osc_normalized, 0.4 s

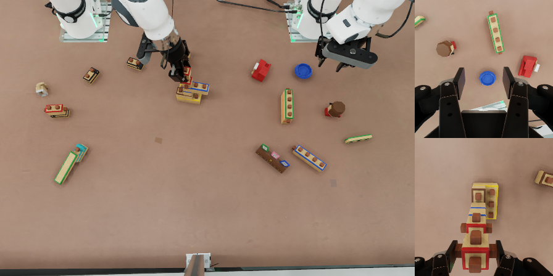R 358 -39 198, 5 26 -96, -98 20 0, 54. L 414 405 332, 0 0 -100, -35 -94 -1, 52. Camera 885 16 1050, -32 2 -95, 1 100 2

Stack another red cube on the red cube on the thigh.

[0.001, 0.002, -0.003, 0.000, 0.000, 0.000, 0.70, 0.000, 0.000, 0.000, 0.000, 0.000, 0.000, -0.17]
